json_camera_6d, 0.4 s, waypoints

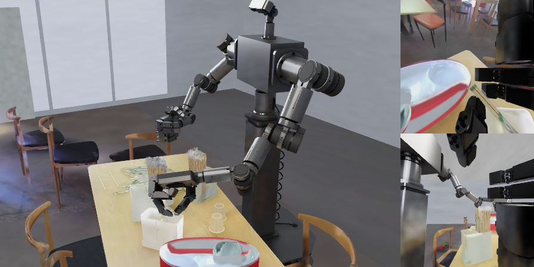R -99 -57 2050, 77 -2 -64, 33 -84 43, 50, tips -107 -44 148, -126 -95 148, -105 -116 150, -51 -80 42, -35 -102 41. L -101 288 1434, 3 99 -15, -87 -5 -49, 13, tips -109 66 133, -104 82 132, -75 92 132, -47 84 41, -29 104 39. Camera 945, 0 -94 -34
{"right": {"position": [-0.099, -0.057, 2.050], "rotation": [0.545, 0.541, 0.640, 0.333, -0.841, 0.428], "gripper": 0.050, "thumb": [-0.107, -0.044, 0.148], "index": [-0.126, -0.095, 0.148], "middle": [-0.105, -0.116, 0.150], "ring": [-0.051, -0.080, 0.042], "little": [-0.035, -0.102, 0.041]}, "left": {"position": [-0.101, 0.288, 1.434], "rotation": [0.491, -0.143, -0.859, -0.871, -0.052, -0.489], "gripper": 0.013, "thumb": [-0.109, 0.066, 0.133], "index": [-0.104, 0.082, 0.132], "middle": [-0.075, 0.092, 0.132], "ring": [-0.047, 0.084, 0.041], "little": [-0.029, 0.104, 0.039]}}

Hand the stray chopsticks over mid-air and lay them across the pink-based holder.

{"right": {"position": [-0.099, -0.057, 2.050], "rotation": [0.545, 0.541, 0.640, 0.332, -0.841, 0.428], "gripper": 0.048, "thumb": [-0.107, -0.044, 0.148], "index": [-0.126, -0.096, 0.148], "middle": [-0.105, -0.116, 0.150], "ring": [-0.051, -0.080, 0.042], "little": [-0.035, -0.102, 0.040]}, "left": {"position": [-0.101, 0.297, 1.439], "rotation": [0.494, -0.137, -0.858, -0.869, -0.050, -0.493], "gripper": 0.010, "thumb": [-0.110, 0.066, 0.133], "index": [-0.104, 0.082, 0.131], "middle": [-0.075, 0.092, 0.132], "ring": [-0.047, 0.084, 0.040], "little": [-0.029, 0.104, 0.039]}}
